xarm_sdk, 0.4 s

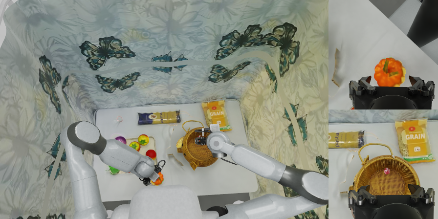R 395 -268 228, 31 1 -95, 1 -100 -1, 88. L 235 25 68, -7 -16 -99, -71 70 -6, 89. Camera 76 -46 1386, 41 -1 -91, -6 -100 -2
right.set_servo_cartesian([394.6, -268.0, 227.7, -179.6, -18.2, 0.2])
right.set_gripper_position(841)
left.set_servo_cartesian([234.8, 24.7, 68.1, -176.3, -9.0, -135.1])
left.set_gripper_position(843)

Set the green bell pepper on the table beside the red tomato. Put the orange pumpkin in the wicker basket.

right.set_servo_cartesian([394.6, -268.0, 227.8, -179.6, -18.1, 0.2])
right.set_gripper_position(850)
left.set_servo_cartesian([239.7, 33.4, 138.8, -176.0, -9.2, -135.2])
left.set_gripper_position(850)
